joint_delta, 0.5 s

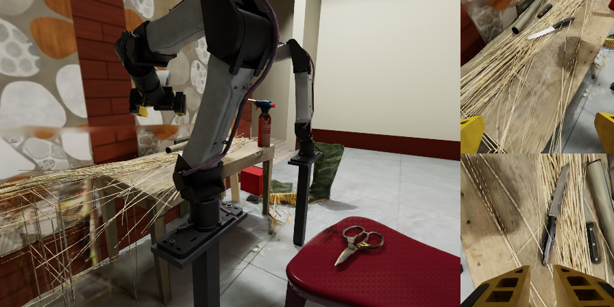R joints 13 95 81 -55 -15 -66, 358 -202 167, 27 33 -90, 96 -18 22, 19. L joints -9 64 53 -38 36 32, 275 191 222, 45 -66 -60, -82 -57 1, 94. Camera -296 668 288, 55 -80 -25, -82 -57 0

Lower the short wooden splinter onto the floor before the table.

R615755703416643410495 L500500500500500500501
